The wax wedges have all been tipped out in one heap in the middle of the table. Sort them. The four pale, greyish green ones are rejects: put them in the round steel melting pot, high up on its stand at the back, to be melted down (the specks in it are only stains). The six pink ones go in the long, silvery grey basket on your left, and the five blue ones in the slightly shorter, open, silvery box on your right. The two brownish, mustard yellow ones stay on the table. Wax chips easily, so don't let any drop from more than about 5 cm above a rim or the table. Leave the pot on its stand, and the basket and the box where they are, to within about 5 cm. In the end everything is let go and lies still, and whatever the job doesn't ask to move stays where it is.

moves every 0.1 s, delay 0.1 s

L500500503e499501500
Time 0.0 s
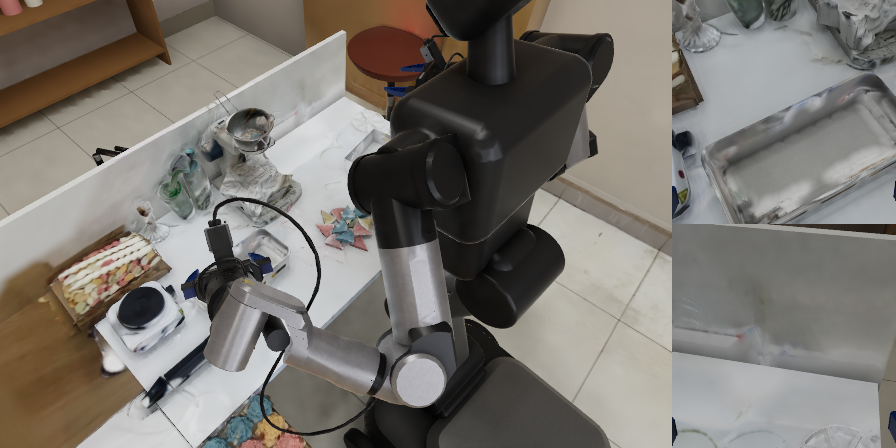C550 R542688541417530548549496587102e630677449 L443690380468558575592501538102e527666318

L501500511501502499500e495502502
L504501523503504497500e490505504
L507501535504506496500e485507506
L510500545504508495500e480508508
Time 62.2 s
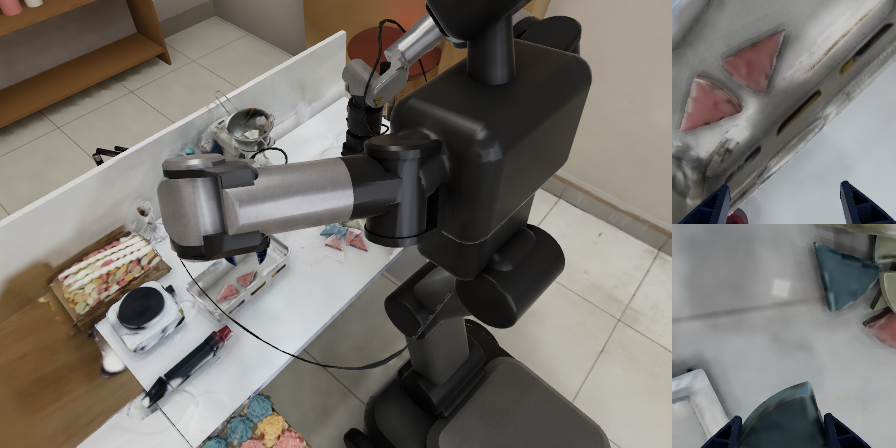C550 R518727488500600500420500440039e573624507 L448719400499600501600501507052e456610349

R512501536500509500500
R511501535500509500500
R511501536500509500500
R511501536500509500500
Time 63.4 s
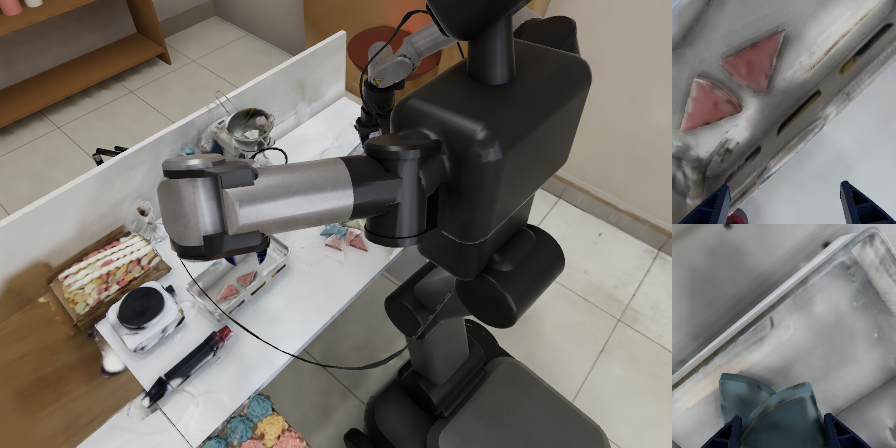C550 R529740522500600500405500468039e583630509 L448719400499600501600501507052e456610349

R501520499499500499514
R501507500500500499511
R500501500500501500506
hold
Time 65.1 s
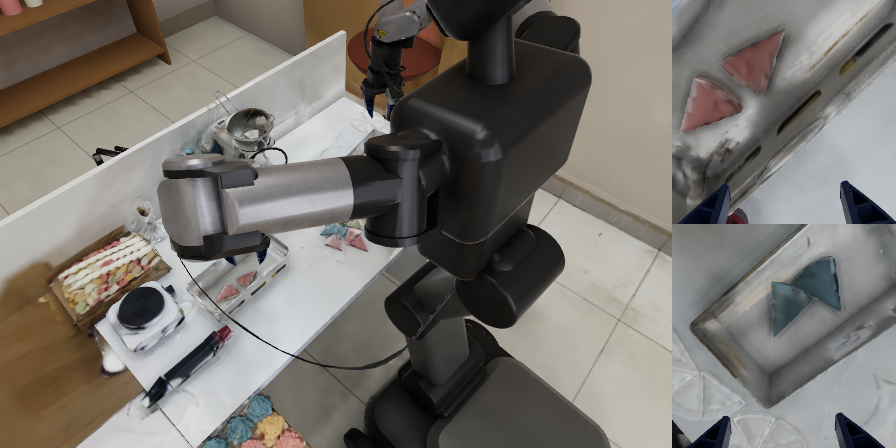C550 R533713533500600500405500468050e591616513 L448719400499600501600501507052e456610349

hold
L502500501500502500500e499501502
L506502506499507499500e498503506
L513505513499515499500e496506513
L519507521500522498500e495508519
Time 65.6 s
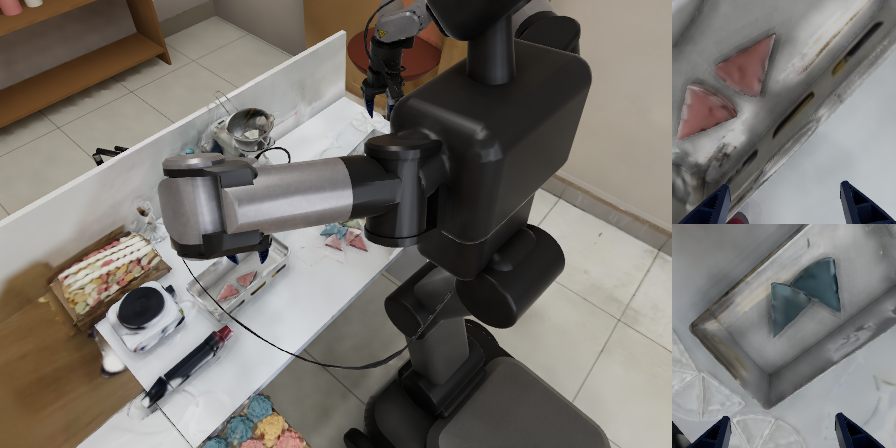C550 R533713533500600500405500468050e591616513 L450720403500600500600500496052e455611352

L525508524500528498500e495509524
L531509527499533498500e495512529
L537509529499538498500e496513534
L541508532500541498500e497514538
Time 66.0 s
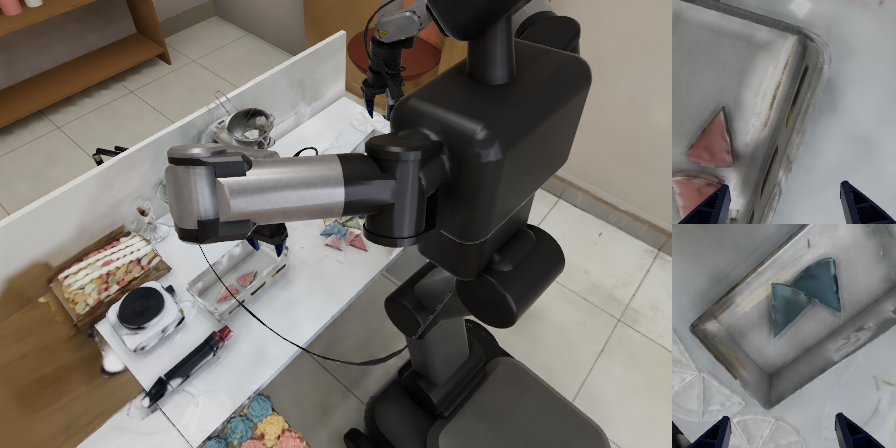C550 R533713533500600500405500468050e591616513 L462724414503600499587497451052e453616363

L544508531500544498500e500513540
L547508530500546498500e503514543
L549507528501548498500e506513544
L550505525501548499500e509512543
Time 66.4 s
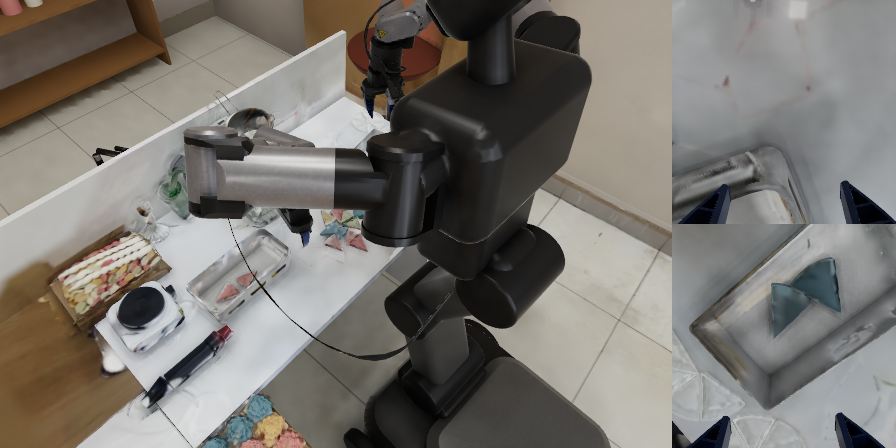C550 R533713533500600500405500468050e591616513 L481726427504600498537497407052e454621379

L549504521501546500500e512512542
L549503519501545500500e514511540
L546502515501543500500e516509537
L543502512502539500500e517507534
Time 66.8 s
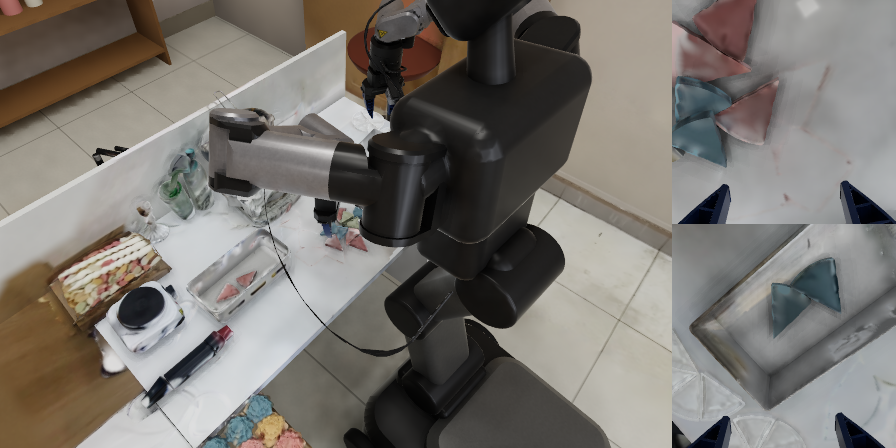C550 R533713533500600500405500468050e591615513 L501728435502600498471498404052e459625395

L538502509502535500500e516506529
L533501506501531501500e516506525
L527500504501525501500e514505520
L521500503501518500500e510503514
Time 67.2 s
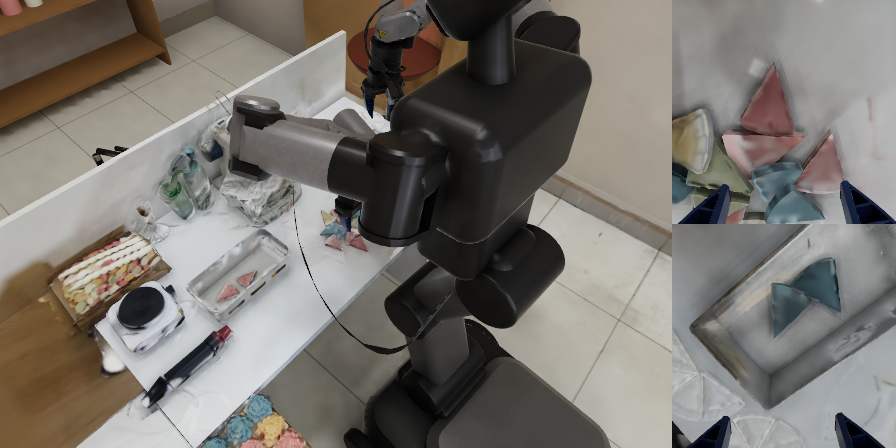C550 R533713533500600500405500468050e591615513 L514728438501600499432500426052e465628406

L512500501501510500500e506501508
L504501500500504500500e503500504
hold
hold
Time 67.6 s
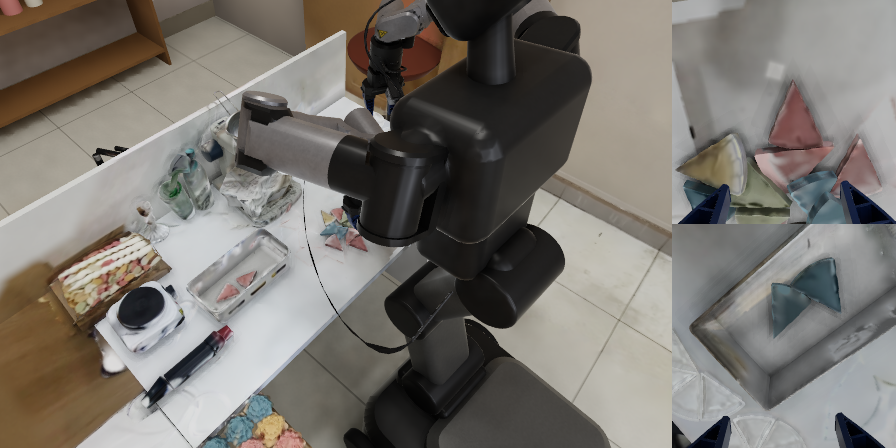C550 R533713533500600500405500468050e591615513 L517728439501600500426501433052e467628408

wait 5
L499506500500500500494
L499512500500500500494
L499515498500500500495
L499515498
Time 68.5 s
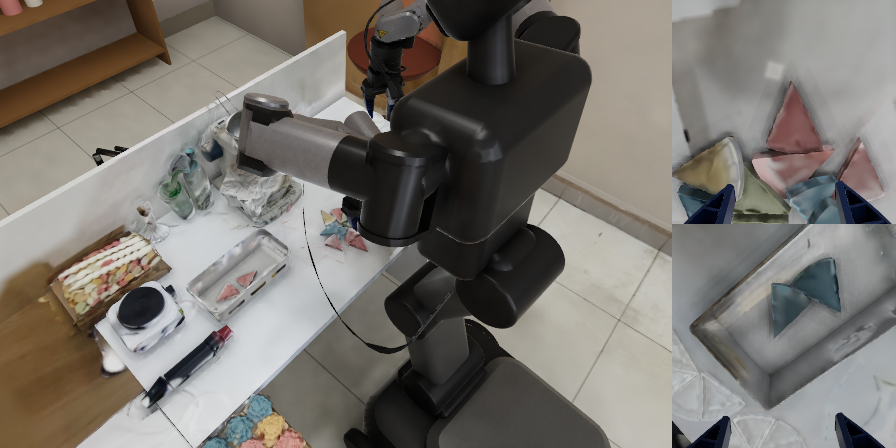C550 R533713533500600500405500468050e591615513 L517731439501600500426501433047e467630408

L499512499
L499512499e501517494
L499514499e501520493
L501515499
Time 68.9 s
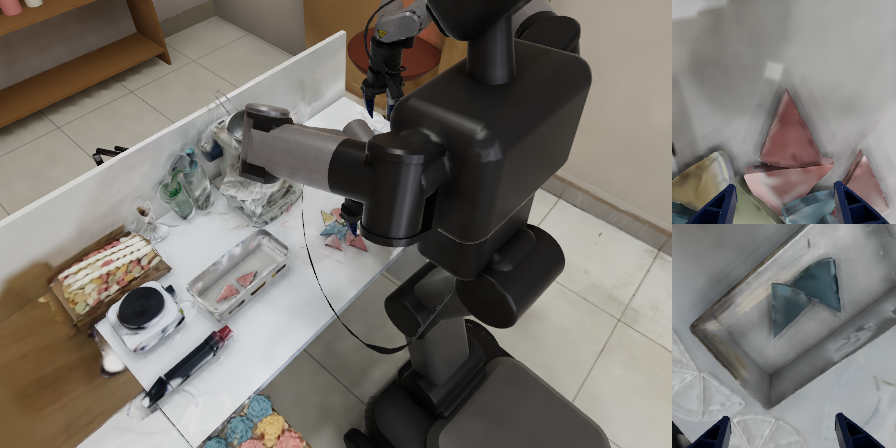C550 R533713533500600500405500468050e591615513 L516737439501600500426500433046e468635407

L500515500
L500515499
L499515498
L500509499e502514494
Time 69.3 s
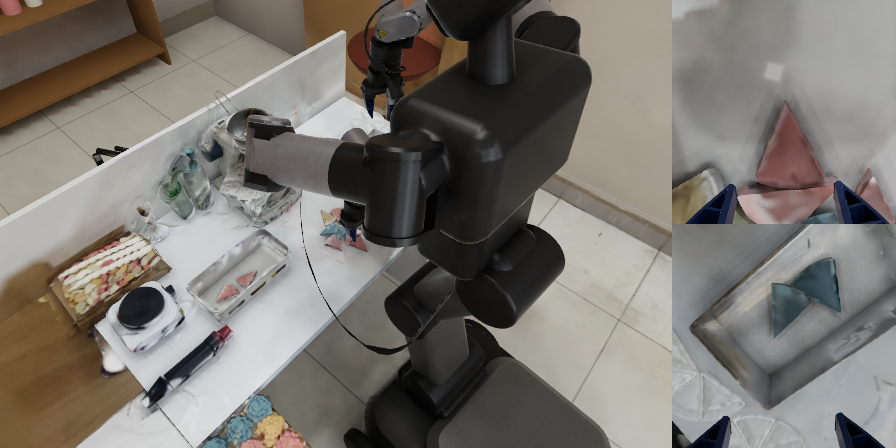C550 R533713533500600500405500468050e591615513 L516742439501600500426501433046e469640406

L500510499e502516493
L501513500
L500515500
L501511499
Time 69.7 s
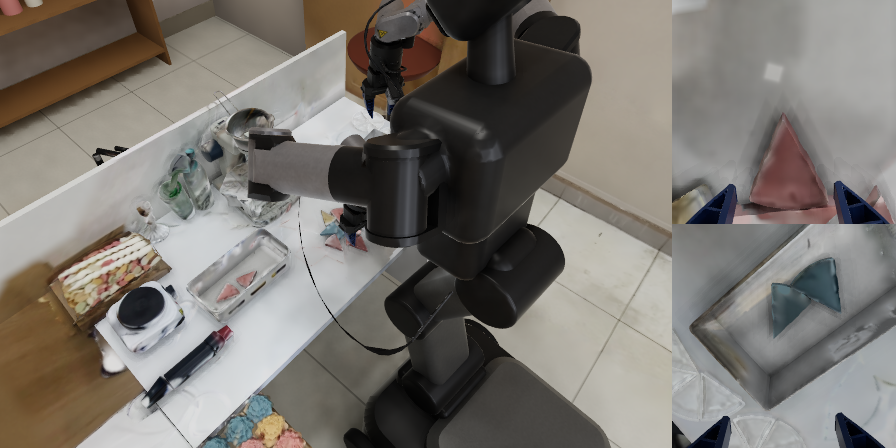C550 R533713533500600500405500468050e591615513 L515747439501600500426501433046e470644404

L501510498
L501511499e504514495
L500507499499500500494e503512495
L501502499499499500494
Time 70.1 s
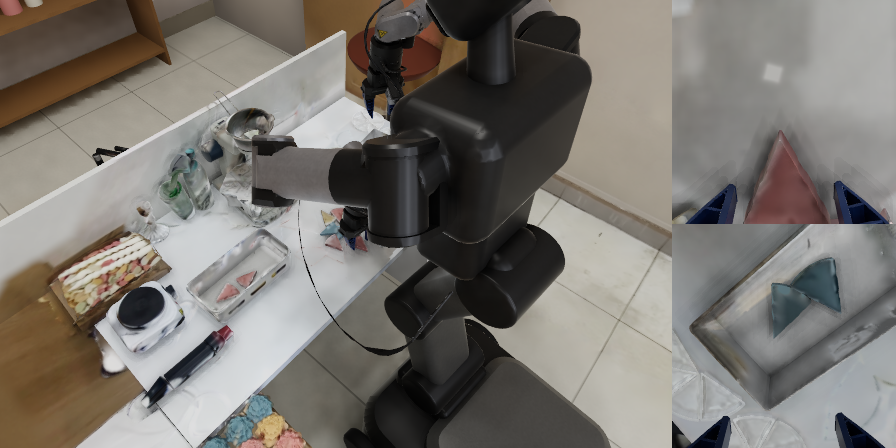C550 R533713533500600500405500468050e591615513 L515751438501600499426500433044e471647404

L501500501500499500489
L501500500500499500489
L501500500500500500489
L501500500500500500489
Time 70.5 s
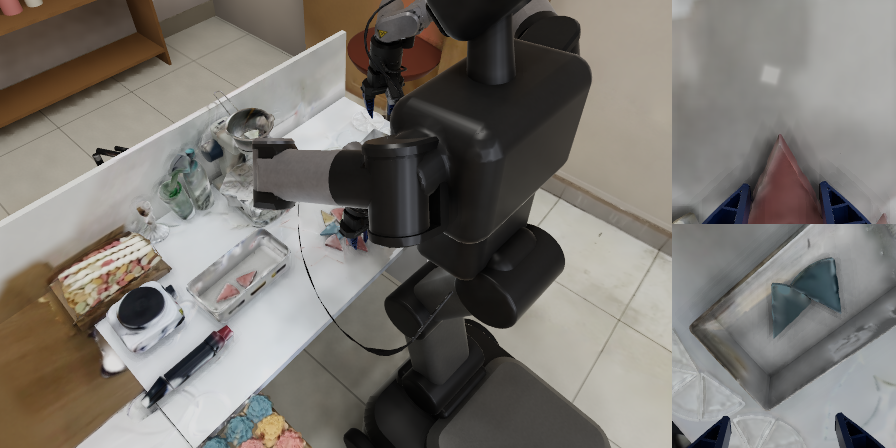C550 R533713533500600500405500468050e591615513 L515751439500600499426500433031e471648403

L501500500500500500489
L500500500501500500489
L500500500501500500494
L500500499500500500494
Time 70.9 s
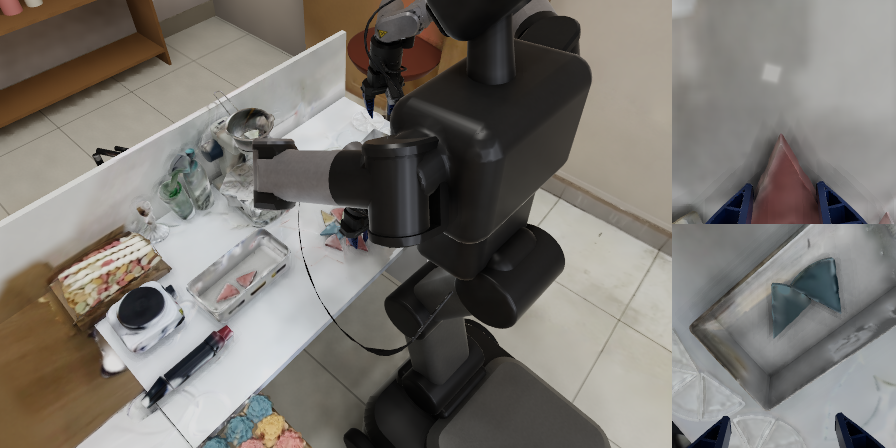C550 R533713533500600500405500468050e591615513 L516751439500600500426500433030e471648403

L500489500500500500494
L499479500500500500504
L495464507
L491454511
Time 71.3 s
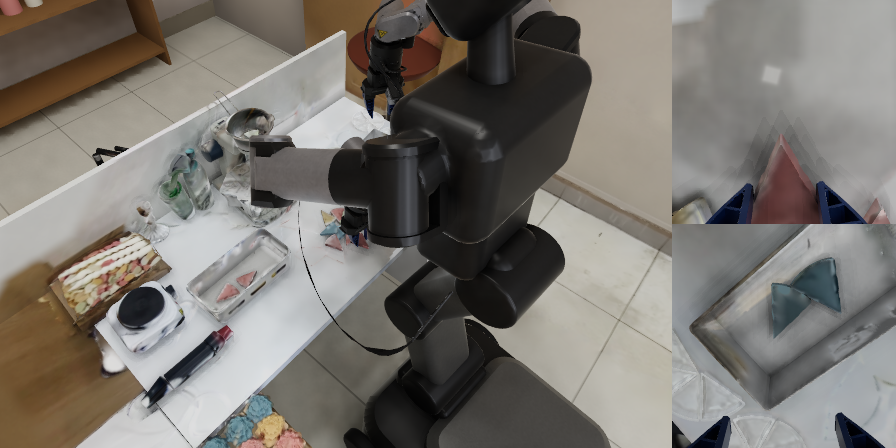C550 R533713533500600500405500468050e591615513 L515743438501600498426499433030e469644403

L488452517
L486456518
L490475512
L496491506e498487503
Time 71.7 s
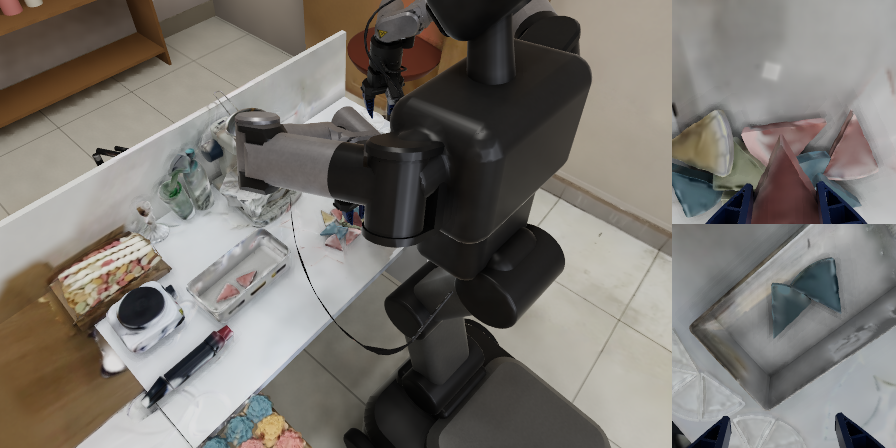C550 R533713533500600500405500468050e591615513 L511727444500600500426500433030e465634404

Le500493503
hold
hold
hold
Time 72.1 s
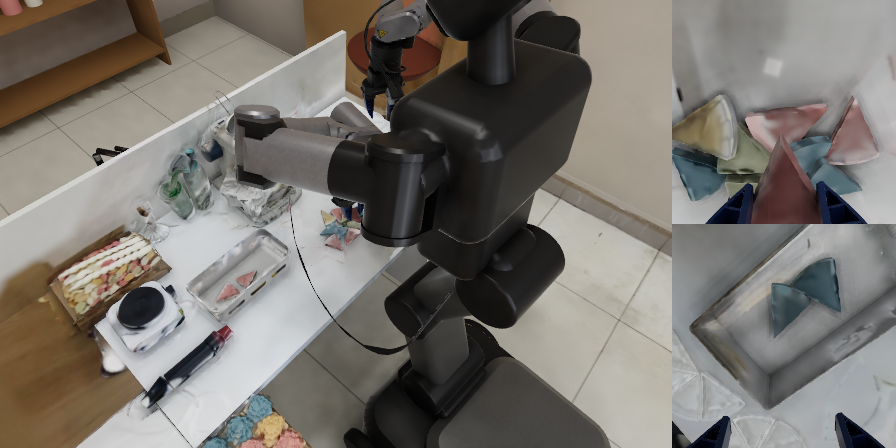C550 R533713533500600500405500468050e591615513 L511727444500600500426500433030e464632403

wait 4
L493501499500497500500e497499495
L475503496499489499500e490497484
L452506490498480498500e482494469
L431507483497472499500e478491456
L418507474497466499500e478488448
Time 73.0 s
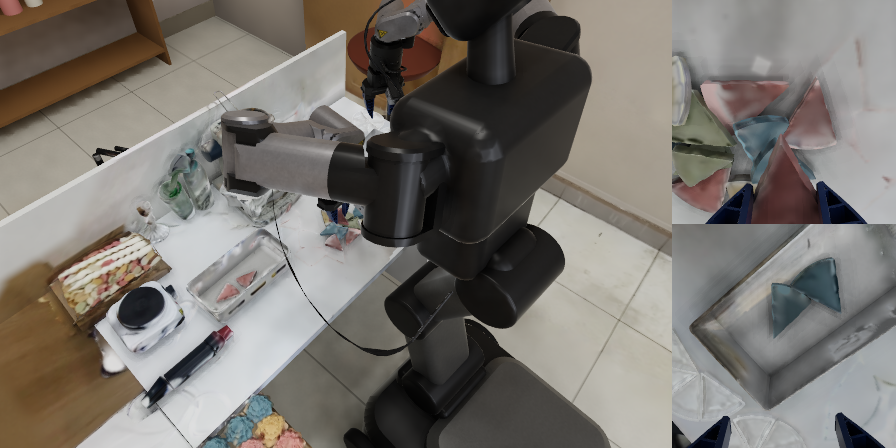C550 R533713533500600500405500468050e591615513 L494729440502600498445500417030e459629393

L412504466499464500500e481485442
L412500459500465502500e487483442
L422498456501469502500e493484448
L438496462501475502500e497486458
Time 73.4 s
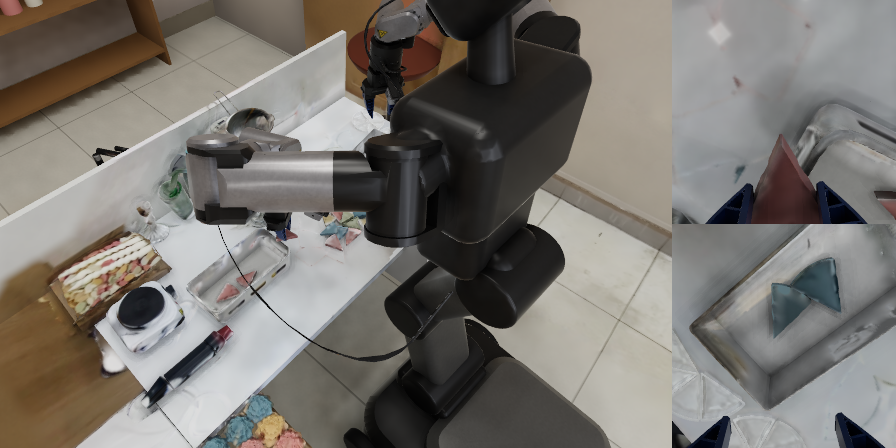C550 R533713533500600500405500468050e591615513 L459729425502600500490500400030e453623373

L462497473500484502500e499492475
L486499490501494501500e500497490
L498500499
hold
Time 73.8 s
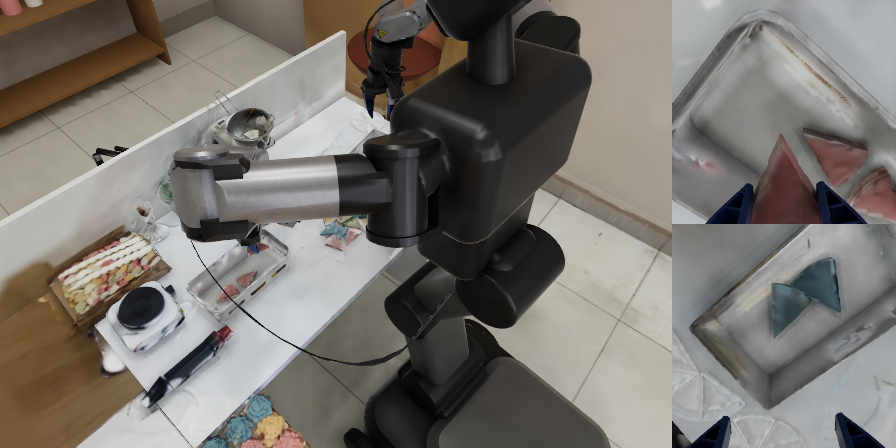C550 R533713533500600500405500468050e591615513 L450728419500600501504501400030e453620364

hold
hold
L500507499
L500513500
L501516499
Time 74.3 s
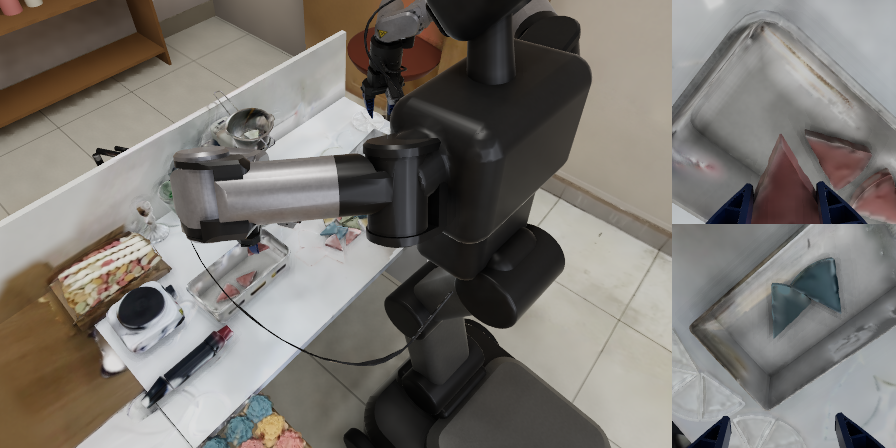C550 R533713533500600500405500468050e591615513 L450730419500600501504501400030e453621365

L501513500
L500513499
L500515500
L501516499
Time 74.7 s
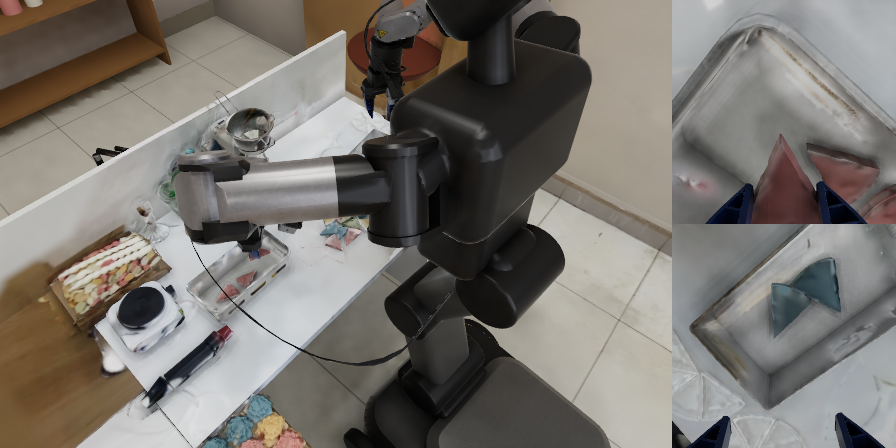C550 R533713533500600500405500468050e591615513 L450735419500600501504501400030e453625366

L501516500
L501516500
L501510499
L501510499
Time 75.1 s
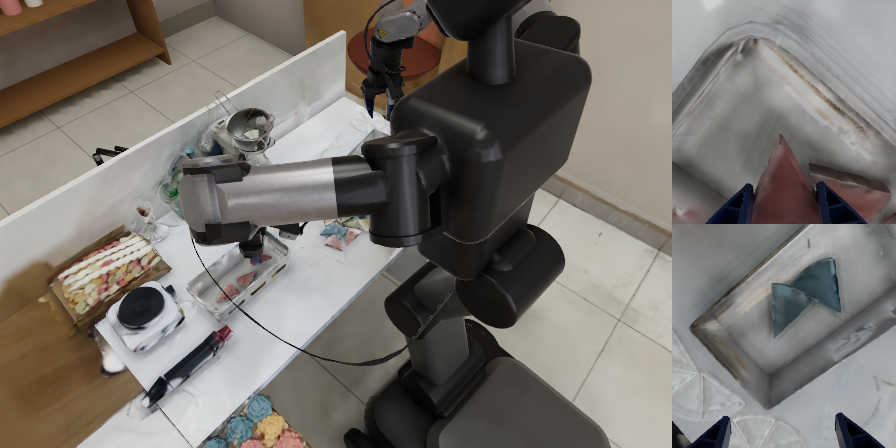C550 R533713533500600500405500468050e591615513 L450741419500600501504501400030e454628368

L500513500
L501516500
L500510499
L500504500499500499514
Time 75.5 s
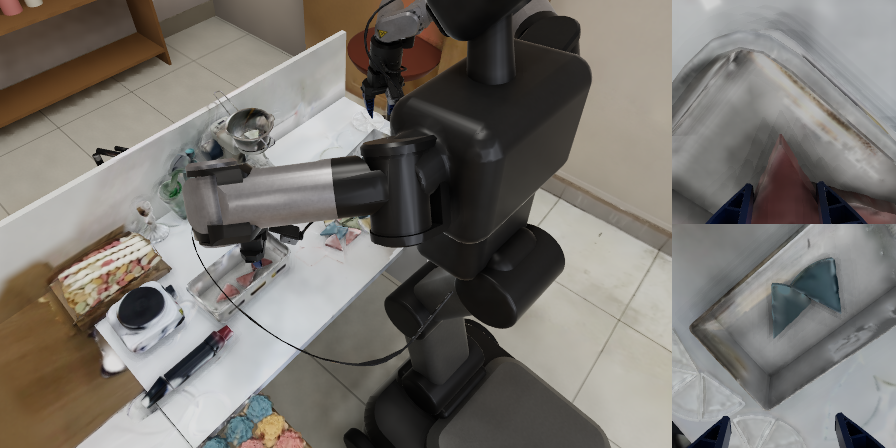C550 R533713533500600500405500468050e591615513 L450745419500600501504501400030e454631369

L500501500499500500511
L501501501500500500507
hold
hold
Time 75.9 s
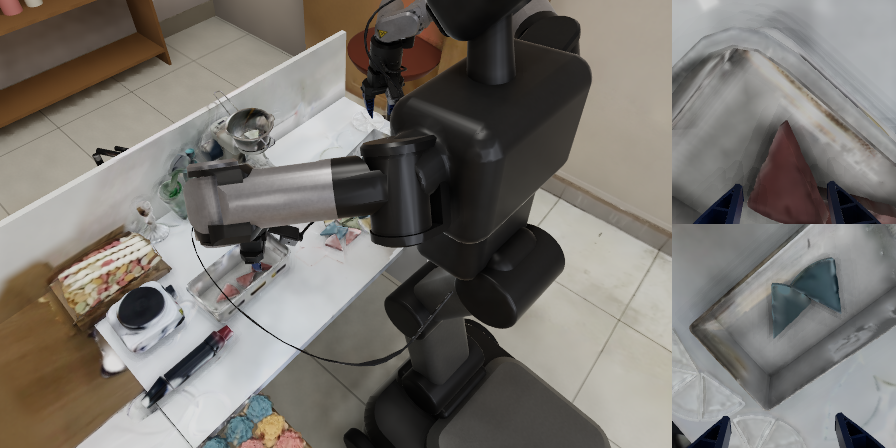C550 R533713533500600500405500468050e591615513 L449745419500600500504500400040e454631370

hold
L500490500
L500481500
L500468503
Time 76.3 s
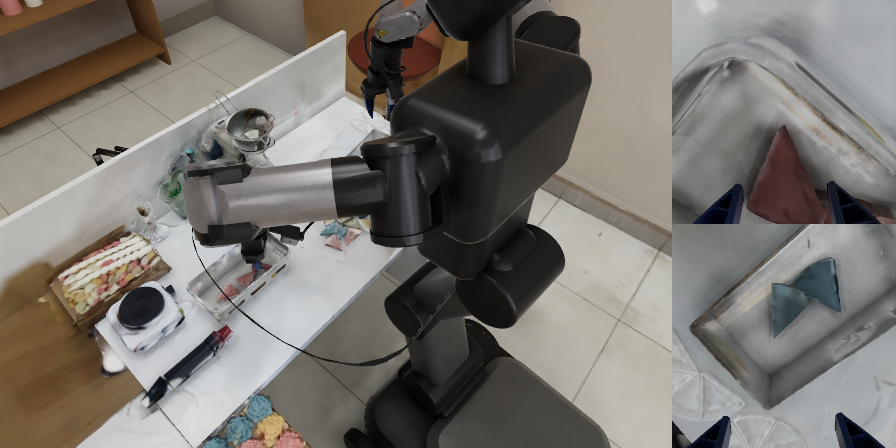C550 R533713533500600500405500468050e591615513 L450742418501600500503500400040e454629369

L503459505
L507459509
L512463511
L508479509
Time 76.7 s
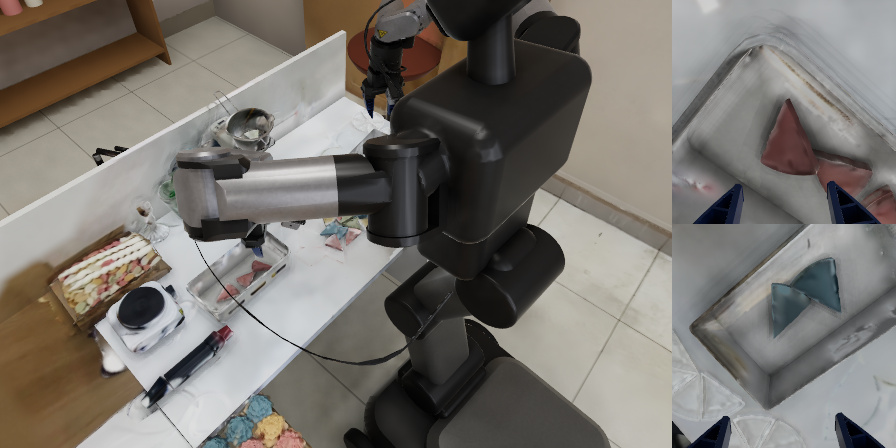C550 R533713533500600500405500468050e591615513 L454727420501600500504499400040e453622366

L501492505
hold
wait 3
L507500507500505500500e500502506
L530502524500519499500e501507524
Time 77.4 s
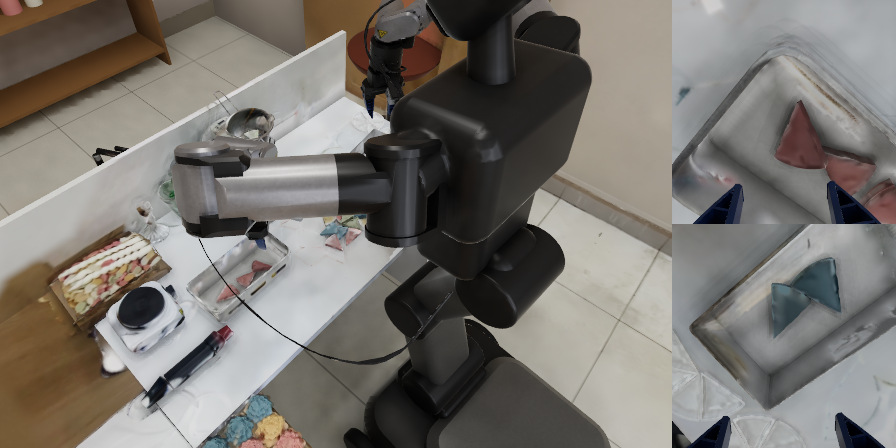C550 R533713533500600500405500468050e591615513 L455726422501600500502500400040e453621370

L558504543501536498500e504511546
L577503550501547499500e510512560
L580501544500549500500e515511563
L571498533500542501500e518508554
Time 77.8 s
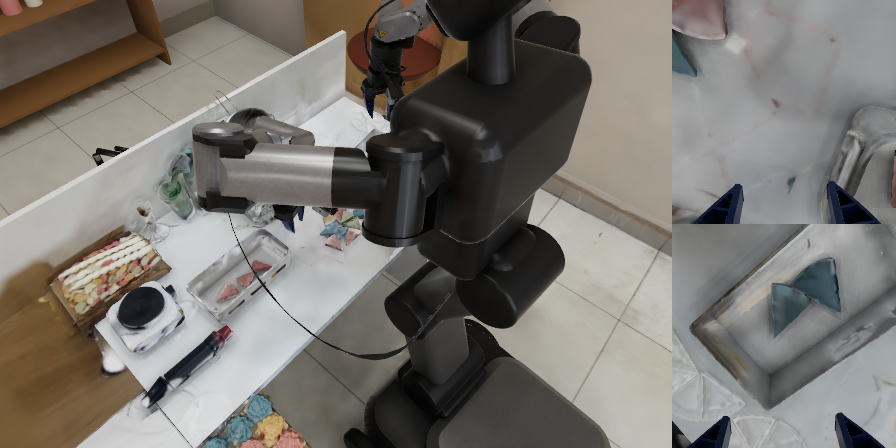C550 R533713533500600500405500468050e591615513 L482727440502600500445501417040e456624385

L546498518501527501500e514504535
L519500506500512501500e506501514
L503501501
hold
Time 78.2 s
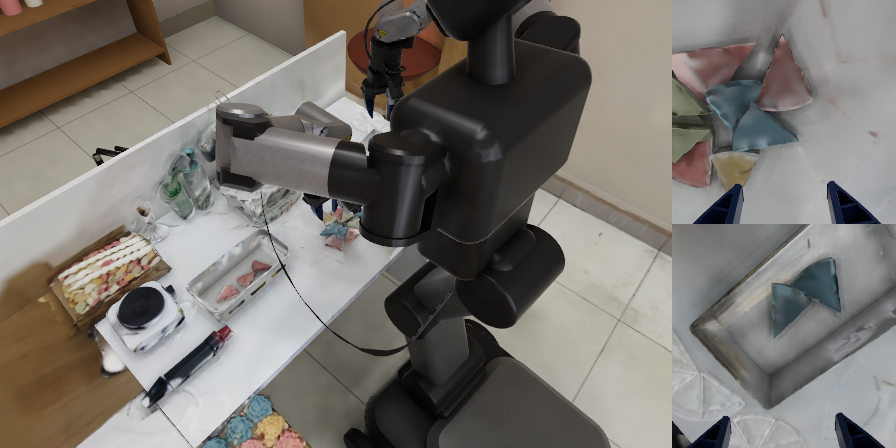C550 R533713533500600500405500468050e591615513 L494726444501600499426500432040e460625397

hold
hold
L503505498
L504510496
L506514492
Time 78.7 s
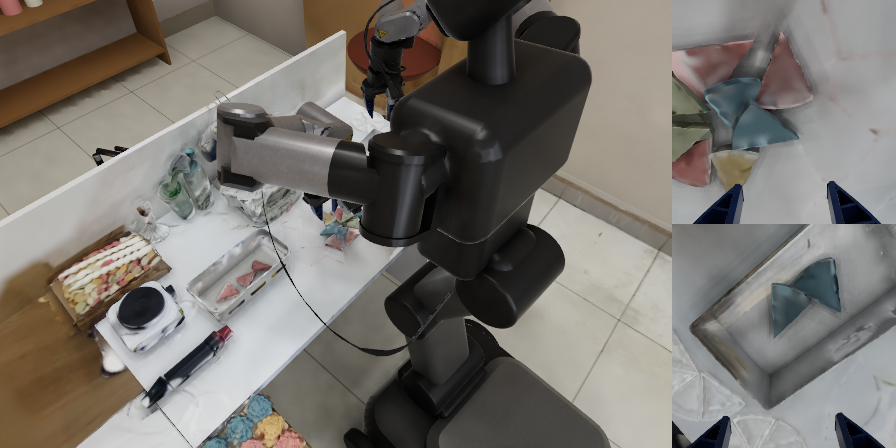C550 R533713533500600500405500468050e591615513 L494728444500600500426500432040e460627397

L507515492
L508514492
L505509494
L505509494500500499500
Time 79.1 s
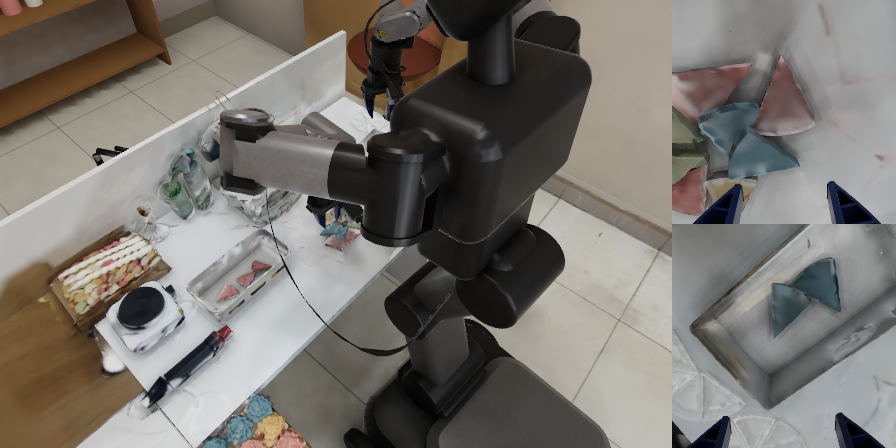C550 R533713533500600500405500468050e591615513 L495732442500600500426500432040e461630397

L506512495
L507515492
L506515493
L505515493
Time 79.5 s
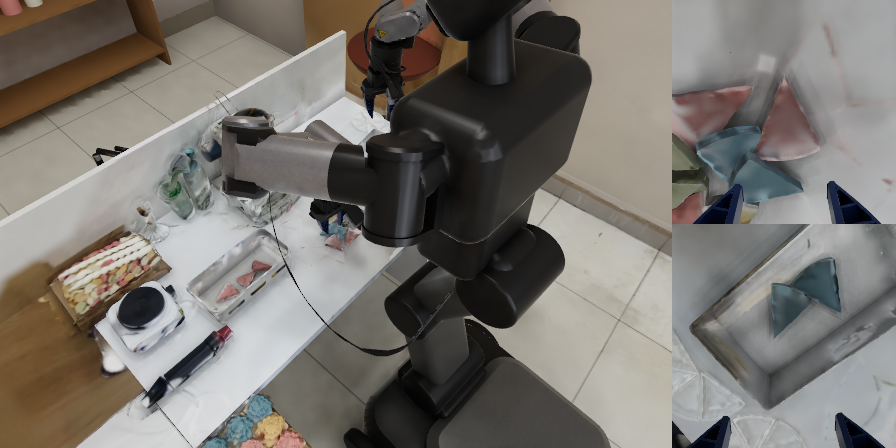C550 R533713533500600500405500468050e591615513 L497737440500600500426500433040e461633397

L505515493
L506514493
L504509495e501512494
L503510497e501513494
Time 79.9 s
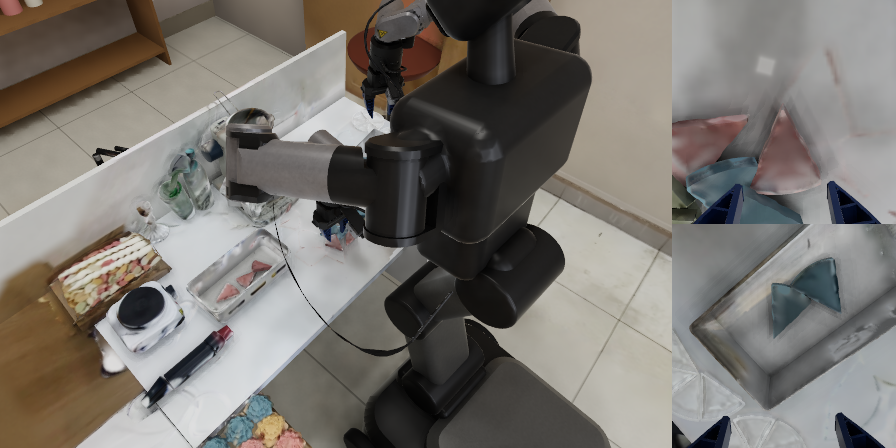C550 R533713533500600500405500468050e591615513 L499742438500600500426500433040e462637397

L502513499
L503515498
L503516497
L502516497
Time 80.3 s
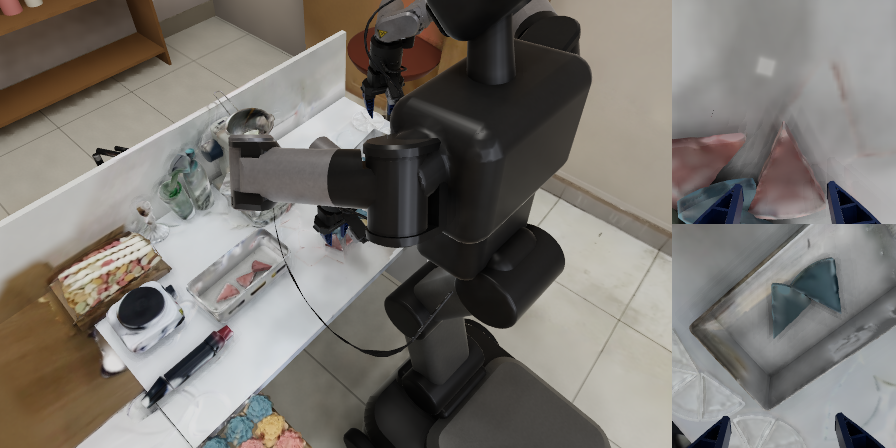C550 R533713533500600500405500468050e591615513 L499747438501600500426500432040e463641396

L501515498
L501509498500500499495
L501503498500501499495e500505495
L501501499500500500494
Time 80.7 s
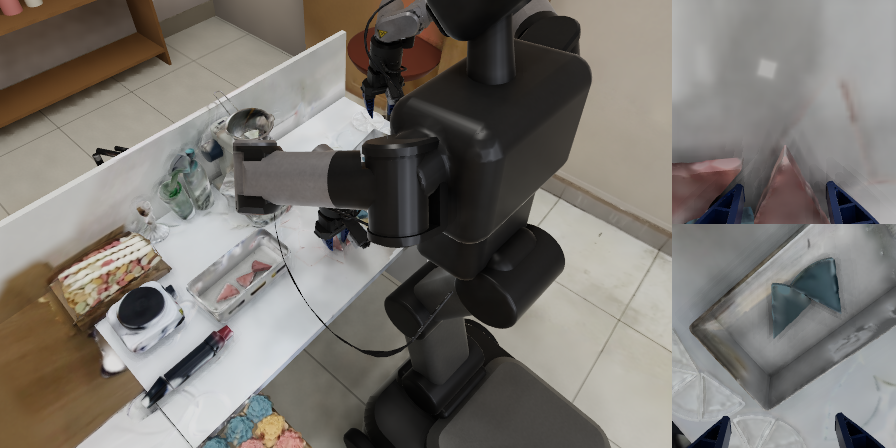C550 R533713533500600500405500468050e591615513 L500751438501600500426501433036e464643396

L500501500500499500494
L501500499500500500494
L501500499500500500494
L501500499500500499494
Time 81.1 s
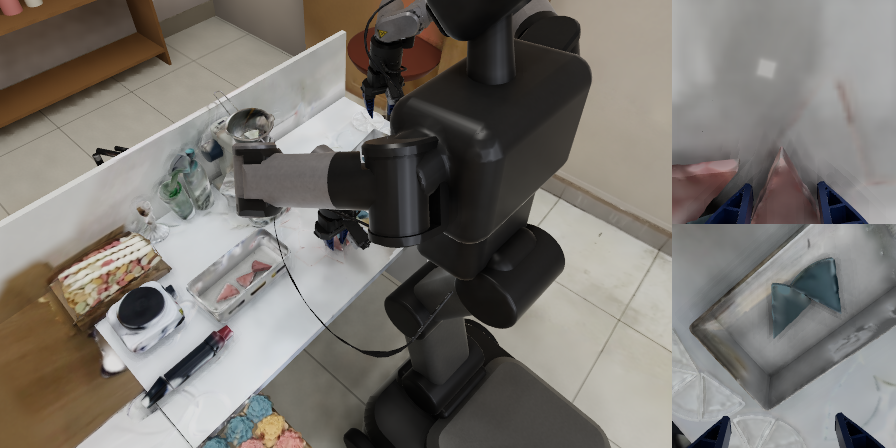C550 R533713533500600500405500468050e591615513 L500751438501600500426501433029e464644395

L500500500500500500494
L499500500500500500494
L500500500500500500494
L501500500500500500494
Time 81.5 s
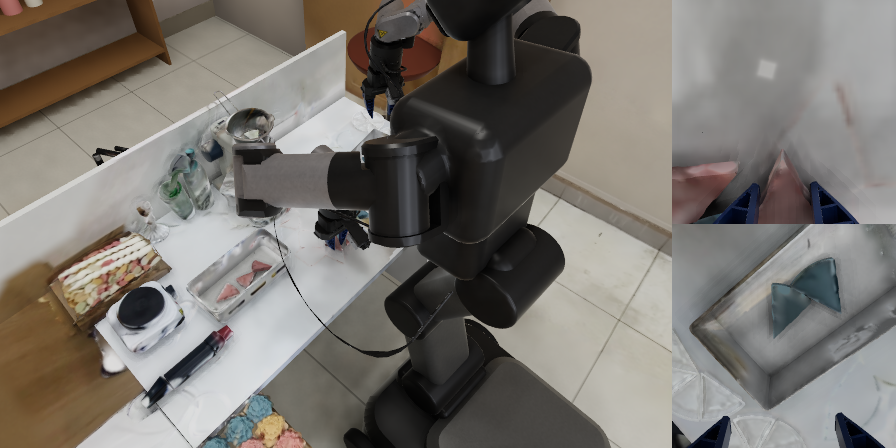C550 R533713533500600500405500468050e591615513 L500751437501600500426501433023e464644395

L500500500500500500495
L500500500500500500507
L500490500
L500479501
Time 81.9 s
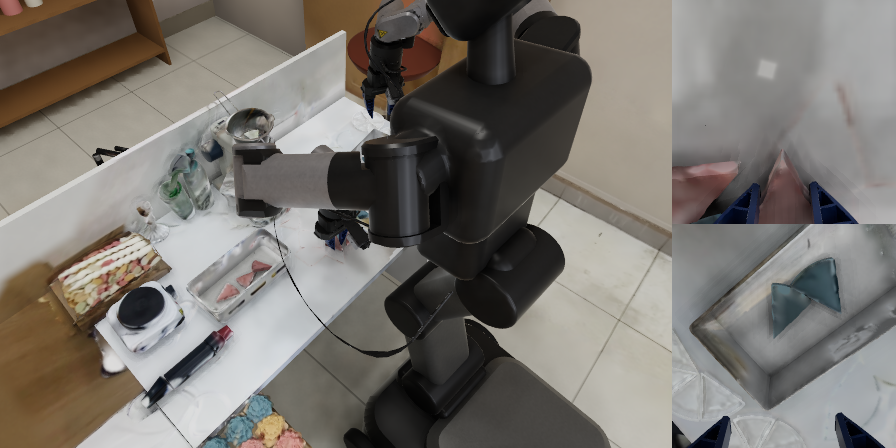C550 R533713533500600500405500468050e591615513 L500750437501600500426501433023e463642395

L497463508
L496454514
L495453520
L495456521
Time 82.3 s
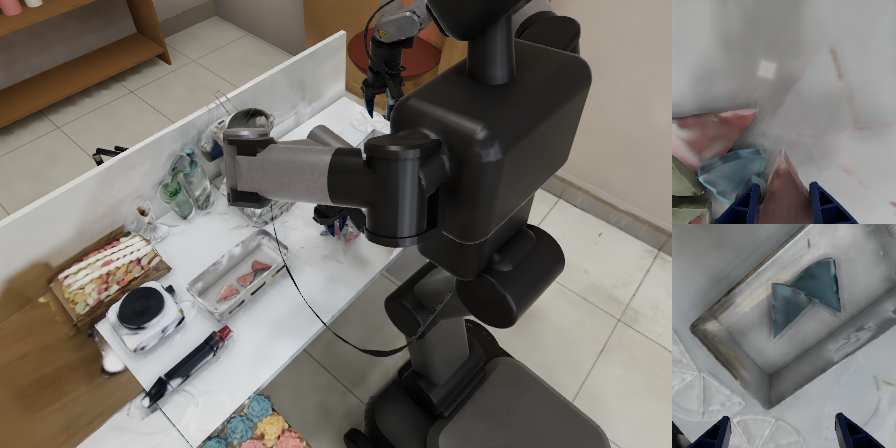C550 R533713533500600500405500468050e591615513 L499734441502600499426501433023e461635396

L496474514
L498491506
hold
hold
